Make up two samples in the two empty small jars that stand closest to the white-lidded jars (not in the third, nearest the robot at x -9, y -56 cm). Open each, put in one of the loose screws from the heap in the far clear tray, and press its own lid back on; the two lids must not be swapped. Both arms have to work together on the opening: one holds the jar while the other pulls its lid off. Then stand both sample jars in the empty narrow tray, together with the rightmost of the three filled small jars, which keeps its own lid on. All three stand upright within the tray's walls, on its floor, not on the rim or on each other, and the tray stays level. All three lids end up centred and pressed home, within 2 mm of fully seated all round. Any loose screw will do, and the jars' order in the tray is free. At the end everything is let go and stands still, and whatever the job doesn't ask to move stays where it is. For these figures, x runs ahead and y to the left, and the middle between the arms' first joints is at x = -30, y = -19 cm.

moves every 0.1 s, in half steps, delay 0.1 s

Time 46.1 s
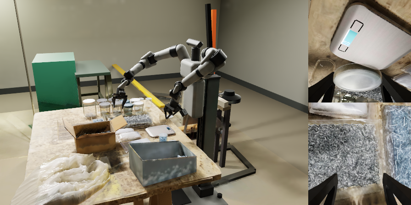C520 R436681706489587453406476478057e497607792 L526682670474594523436501423055e592576638

R477494490
R480494490504500502492
R476496491507500502492
R469496489506502505500
R471494485506500505500
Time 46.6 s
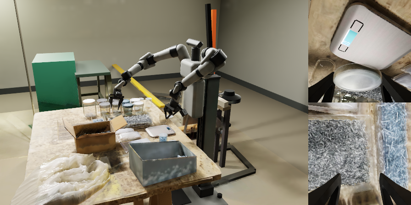C520 R430682705486589457406475477049e495608786 L526682670474594523436501423055e592576638

R472496486506500505500
R472494486506500505500
R473494488506500505500
R476494488505502504500
R479494489505502504500
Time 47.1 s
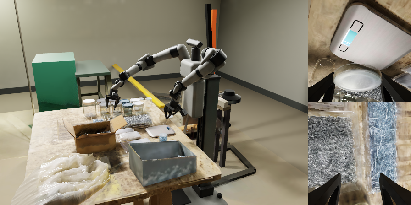C520 R423682703483591462407473476049e493609780 L526682670474594523436501423055e592576638

R487494492
R488494491
R482496493504500502500
R482496493
R489494488502498503500
